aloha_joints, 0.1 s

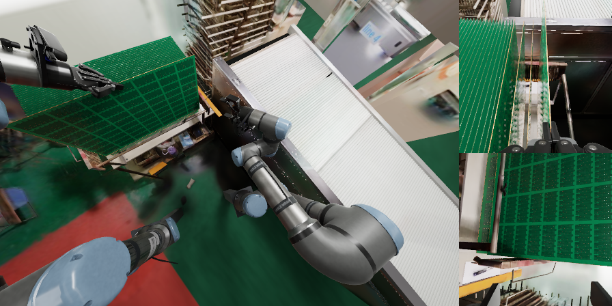R joints -85 -78 -131 0 116 -100, 512 -276 124, 74 50 -44, 40 19 90, 88. L joints -78 -98 -74 -93 44 81, 619 100 224, 20 -70 -69, -95 -30 4, 3. Camera 182 -100 674, 18 -23 -96, -32 -93 16
[-1.364, -1.718, -1.299, -1.624, 0.762, 1.413, 0.04, -1.483, -1.363, -2.289, -0.004, 2.022, -1.754, 1.00]

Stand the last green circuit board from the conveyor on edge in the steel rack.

[-1.363, -1.712, -1.362, -1.565, 0.762, 1.414, 0.00, -1.483, -1.363, -2.289, -0.004, 2.022, -1.754, 1.00]
